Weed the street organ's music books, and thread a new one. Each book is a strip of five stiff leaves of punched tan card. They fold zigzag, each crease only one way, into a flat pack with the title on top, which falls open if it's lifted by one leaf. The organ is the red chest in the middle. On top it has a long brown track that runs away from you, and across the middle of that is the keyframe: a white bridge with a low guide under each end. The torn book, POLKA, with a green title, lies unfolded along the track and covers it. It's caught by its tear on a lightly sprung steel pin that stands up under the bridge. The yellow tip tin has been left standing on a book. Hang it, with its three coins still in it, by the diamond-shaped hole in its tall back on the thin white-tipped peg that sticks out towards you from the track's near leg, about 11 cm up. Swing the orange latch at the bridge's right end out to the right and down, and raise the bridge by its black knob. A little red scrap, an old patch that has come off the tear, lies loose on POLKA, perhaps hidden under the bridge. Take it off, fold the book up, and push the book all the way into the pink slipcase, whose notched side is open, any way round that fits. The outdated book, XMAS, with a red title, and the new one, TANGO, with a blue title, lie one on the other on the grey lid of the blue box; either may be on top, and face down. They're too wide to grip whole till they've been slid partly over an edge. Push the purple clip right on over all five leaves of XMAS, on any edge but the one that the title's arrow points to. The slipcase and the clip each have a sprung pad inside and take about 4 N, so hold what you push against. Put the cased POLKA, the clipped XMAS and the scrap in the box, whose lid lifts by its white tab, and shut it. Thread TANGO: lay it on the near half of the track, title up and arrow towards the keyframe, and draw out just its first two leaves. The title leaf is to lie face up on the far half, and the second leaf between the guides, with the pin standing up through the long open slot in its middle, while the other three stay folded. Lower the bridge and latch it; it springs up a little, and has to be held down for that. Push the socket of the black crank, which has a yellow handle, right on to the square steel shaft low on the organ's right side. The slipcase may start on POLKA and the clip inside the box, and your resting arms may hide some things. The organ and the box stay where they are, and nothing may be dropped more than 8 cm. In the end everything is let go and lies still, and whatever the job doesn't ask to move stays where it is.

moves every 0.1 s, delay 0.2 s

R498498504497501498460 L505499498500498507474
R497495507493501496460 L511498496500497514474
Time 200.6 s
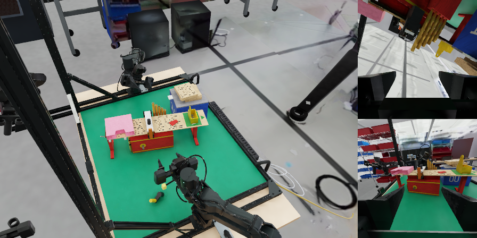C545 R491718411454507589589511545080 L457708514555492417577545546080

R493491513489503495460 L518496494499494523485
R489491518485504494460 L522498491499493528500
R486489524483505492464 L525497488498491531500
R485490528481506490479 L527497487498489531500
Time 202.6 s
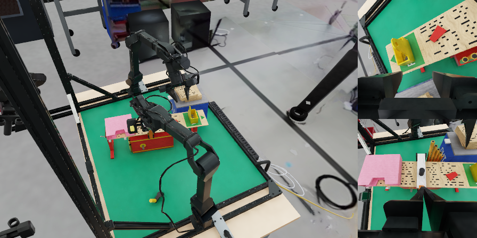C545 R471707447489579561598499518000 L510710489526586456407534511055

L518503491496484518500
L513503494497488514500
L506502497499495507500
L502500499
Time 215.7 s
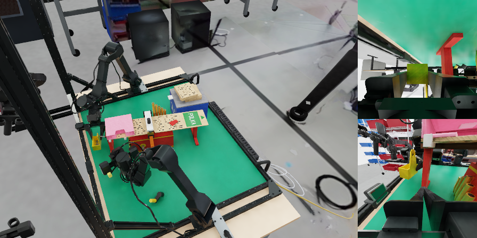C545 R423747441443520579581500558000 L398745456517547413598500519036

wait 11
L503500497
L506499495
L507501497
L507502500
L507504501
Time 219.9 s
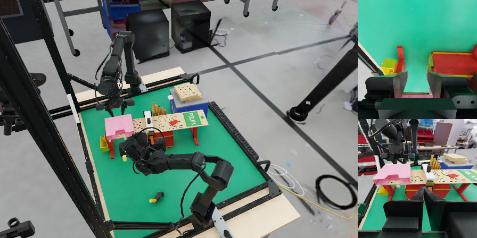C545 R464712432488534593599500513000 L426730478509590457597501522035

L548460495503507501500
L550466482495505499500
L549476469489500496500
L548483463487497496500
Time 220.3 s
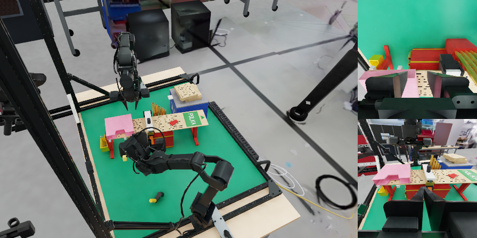C545 R464712432488534593599500512000 L445714478502595470599503516035

L537490468488497496500
L529493476491497496500
L513497488495499498500
L504499496
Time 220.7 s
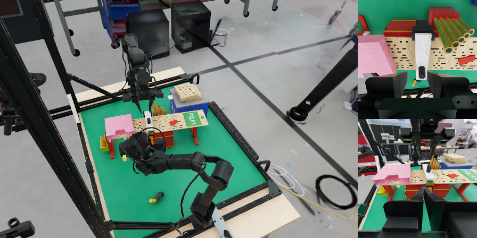C545 R464712432488534593599500512000 L463708466508589455598500519035

hold
hold
hold
hold
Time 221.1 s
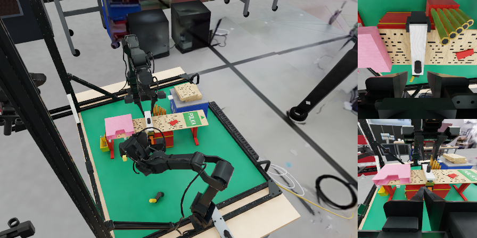C545 R464712432488534593599500512000 L464708464509588453598500519035

L502510495
L503520489
L503523487
L503521489
L501511494500500500494
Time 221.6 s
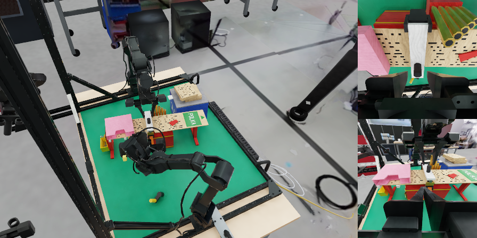C545 R464712432488534593599500512000 L465712461509588453598500519035

L500504498500500500494
L500500500500500500488
L501500500500500500488
L500500500500500500488
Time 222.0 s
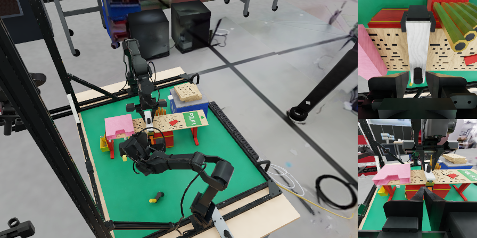C545 R464712432488533593599500512000 L466716459509588453598500519028

L500500500500500500489
L500500500500500500491
L500500500500500500492
L500500500500500500495
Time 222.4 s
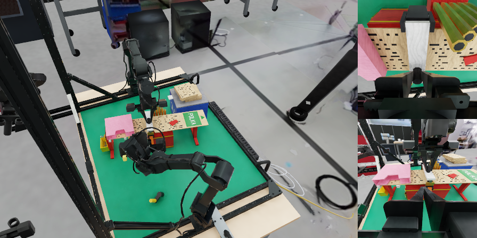C545 R464712432488533593599500512000 L466716459509588453598500519016

L500500500500500500495
L499490504495500499504
L499479508490500498500
L498473513486500497500
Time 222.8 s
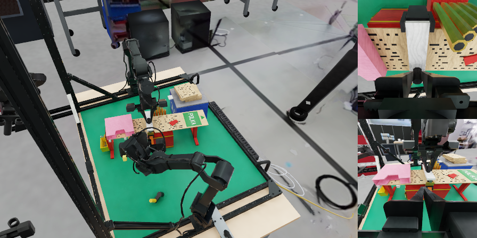C545 R464712432488534593599500512000 L466716459509587452598500519016

L497473518485500497500
L495477521485500497500
L495480524485500497500
L495485527485500497500
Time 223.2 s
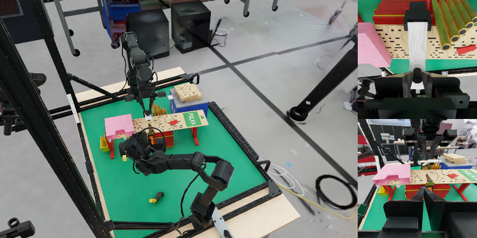C545 R464712432488533593599500512000 L465706465512576436598500519016

L494488529485500497500
L493494530485500497500
L493497531485500497500
L494503530485500497500
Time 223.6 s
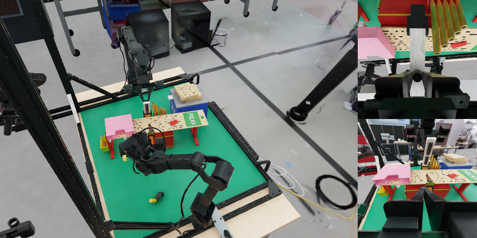C545 R464712432488533593599500512000 L462700476515560422598500519016

L494507530486500497500
L495508523488500497500
L496509518491500498500
L498505509495500499519
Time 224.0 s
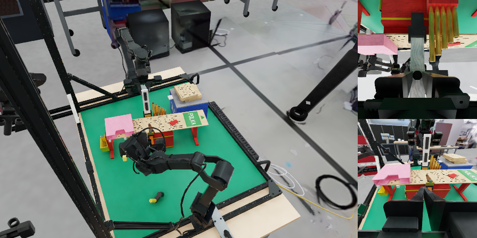C545 R464712432488533593599500512000 L460701488518543411598500519016

L499502503498500500519
L500499500500500500513
hold
hold
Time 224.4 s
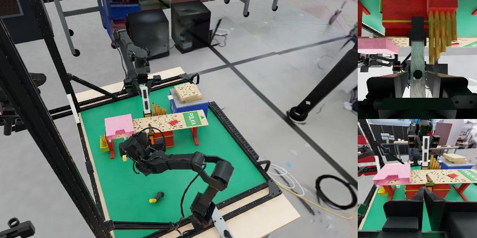C545 R464712432488533593599500512000 L459703491518537409598500519033

hold
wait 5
R510499512500504499500 L497495512
R519497523501509499500 L495490525
R531496536501516499500 L505493533495496507500
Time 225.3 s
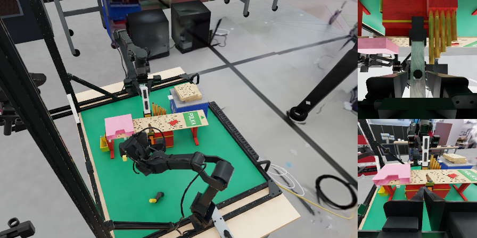C545 R465712432489533594599500512000 L459702492518537409598500520034

R538496543500519500500 L515500534490492515500
R543495548500520500500 L522506531487489520500
R543496547500520500500 L524508528486488522500
R543495547500519501500 L528510526484488524500
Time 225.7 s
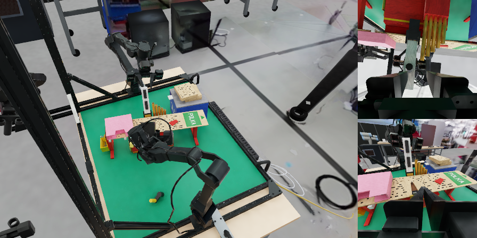C545 R477710447510533594599499490000 L463701504521531407595515527034

R544495548500518502500 L530512526483489525500
R544496548501516503500 L531513528482489526500
R543496547502514502500 L532514529482489527500
R542497548502513501500 L532514531481489528500
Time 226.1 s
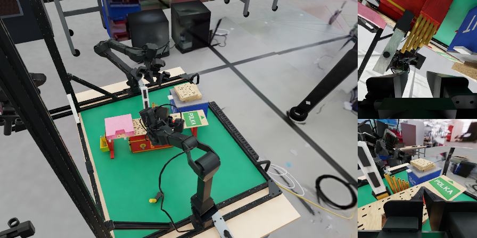C545 R495708466533533588593501465000 L475704515529518406578552535034

R542499549502512501500 L532514532481490527500
R537501549502511498500 L532513534481490527500
R533502549503510496500 L532514534482490528500
R524503539502508495500 L531513534482490527500
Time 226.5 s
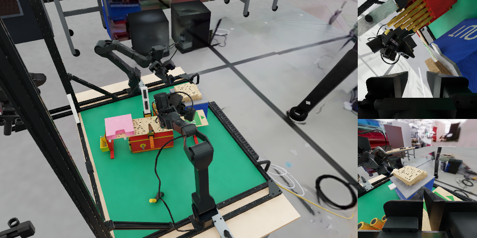C545 R511708485548531582585504448000 L489709528540506408546585526034

R518505529501506496500 L530512533483490525500
R508504515500503498500 L523510526486493520500
R503502505 L516507520489495514500
L508504510495497507500
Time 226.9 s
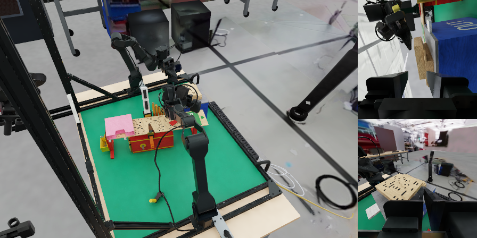C545 R520709499558526577580500440000 L502714542551501414510599507034

L502501503
hold
hold
hold
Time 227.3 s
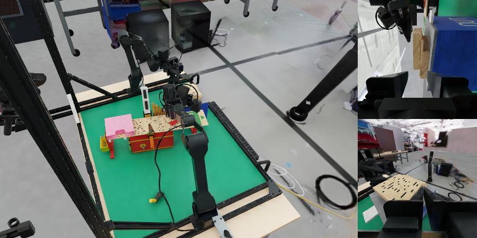C545 R521709500558526577580500440000 L505716545554500416500600500034

hold
R499511502500496500500
R499520505500491500500
R497518509500492500500
R497511512500496499500
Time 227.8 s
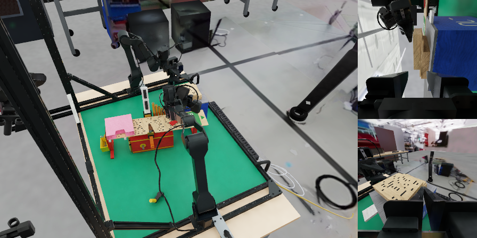C545 R521712500556526579581500442000 L505716545554500416501600501034

R494504514
R494501515
R493499515
R493499515
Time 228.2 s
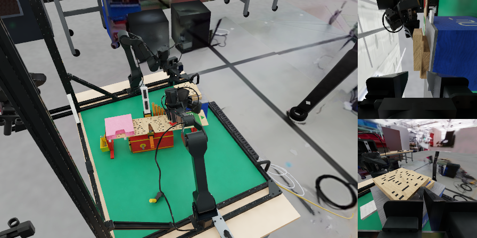C545 R519716505551526582585500447000 L505716545554500416501600501034

R493499515
R493499514
R496500508
R499500503
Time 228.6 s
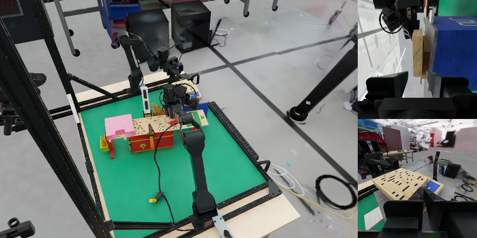C545 R517716511551526582585500447000 L505716545554500416501600501034

R501493498
R502486496
R502483495
R501484496
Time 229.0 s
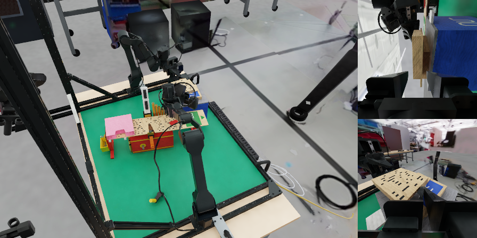C545 R516715512551526582585499447000 L505716545554500416501600501034

R500491498
R500497499
hold
hold
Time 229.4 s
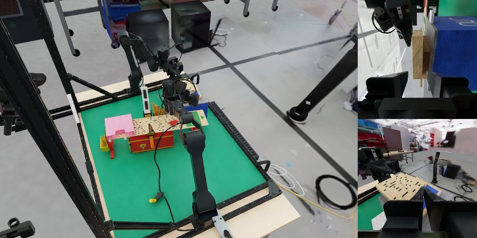C545 R517710511551526582585499447000 L505716545554500416501600501034

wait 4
R508505492495494502500 L501500491500503500500
R516510483490489504500 L502500481499505500500
R519512479489487505500 L506499479499503500500
R516511479490488506500 L509499482
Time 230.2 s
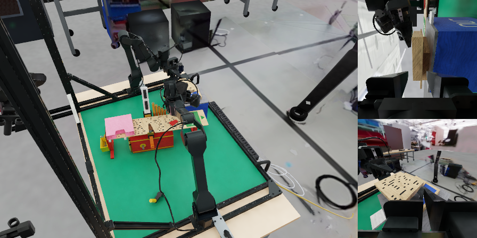C545 R519711509547530583587499451000 L505716543552500414500600500034

R509506488494493503500 L507499490500500500467
R503502496 L503500497500500499467
L500500500500500499480
L499500500500500500482
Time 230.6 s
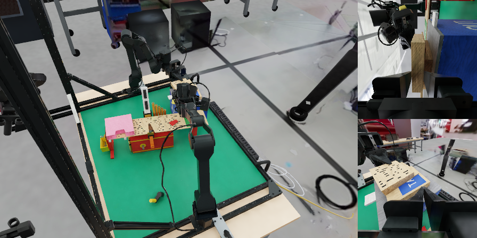C545 R525714502534542584593500463000 L508716537551500414500600500021

L500500500500500500482
L500500500500500500482
L500490500
L500481500
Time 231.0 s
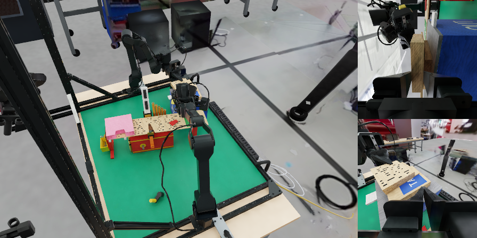C545 R524714502534542584593500463000 L507716537551500414500600500020

L500478500
L500479500
L500487500
L500495500
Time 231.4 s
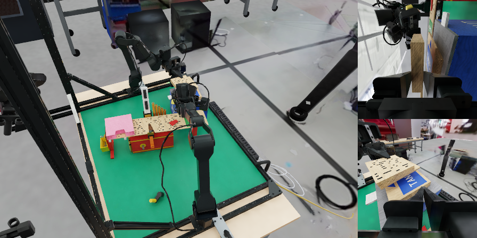C545 R524714502534542584593500463000 L507710537551500414500600500020

hold
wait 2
R500512503 L501494505500496500490
R498524505 L501490510500491500490
R498522510500499501500 L503485515500486500490
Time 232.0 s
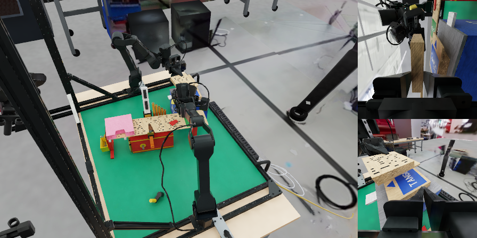C545 R524715502534542584593500463000 L507707537551500414500600500020

R497512514 L503483517500483500490
R496502518 L503484516500485500490
R495501518 L502487513500488500490
R495501518 L501492507500494500490
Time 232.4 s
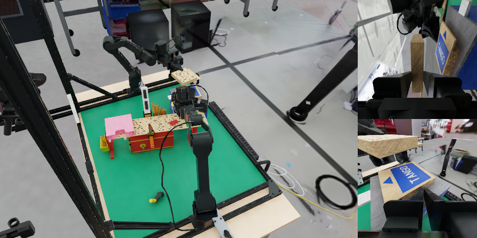C545 R523721507533542585593501463000 L508702543566500425500600500020

R495500519 L500497502
R495501518
R496502517
R497501510
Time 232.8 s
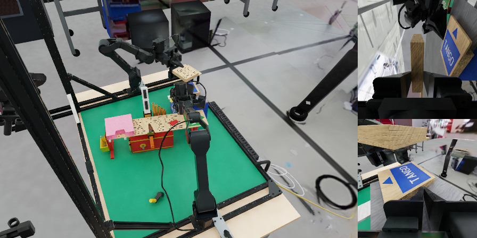C545 R521721514533542585593501464000 L509699546572500431500600500020

R499501504
R500496498
R501489495
R501485495
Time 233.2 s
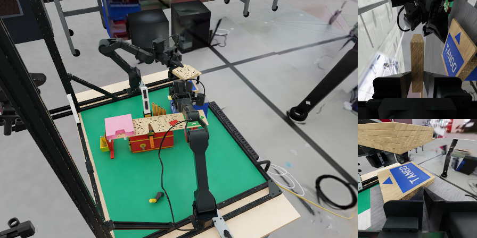C545 R520721518533542584593500464000 L509699546572500431500600500020

R501486495
R501493497
hold
hold
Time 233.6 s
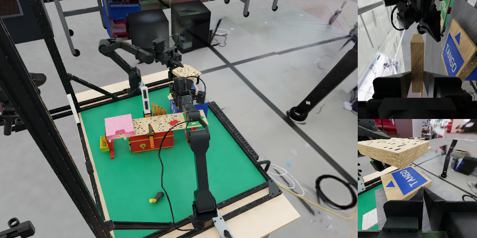C545 R521715516533542584593500464000 L509699546572500431500600500020

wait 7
R500493491501500507536 L498497495504502494490
R498486483501498514536 L497493490508505488490
R494476470500494521527 L495489483512508480490
R490468461500489525508 L493486479515509475490
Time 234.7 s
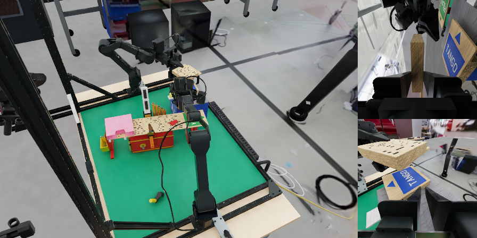C545 R521714514530544585593506464018 L508698545571499430505600503020

R485461457501481521500 L491485476515510472490
R483459458503475515500 L491485475515510471490
R481458462506472509500 L491486472514509470490
R480460467509471506500 L490487470512508469490
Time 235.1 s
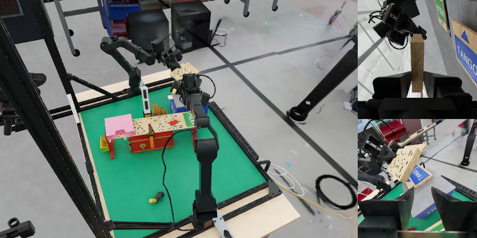C545 R517700499500548588592535481035 L505693536559491420540590519020

R484470475508477504500 L489492464510508470490
R489478481507483502500 L489496459508508470490
R495490491504492501500 L491499465505506477490
R499497497 L493499473504504483490
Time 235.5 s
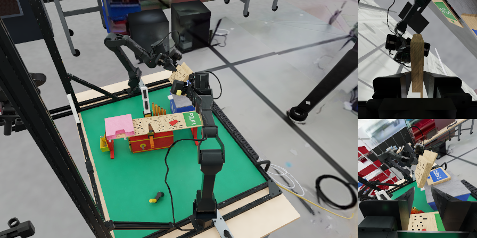C545 R510686488465537586588544517035 L500689522542483411575561524020

L497499487502502491490
L500499496500501497490
hold
hold
